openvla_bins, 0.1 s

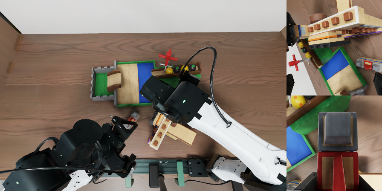R 129 13 581, 27 -12 95, 87 45 -19, 31. L -47 121 481, 63 -10 77, -44 78 45, 90. Camera 806, -2 -34 -94

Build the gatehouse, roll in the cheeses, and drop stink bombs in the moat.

128 128 128 128 128 128 161 128 128 128 128 128 128 255
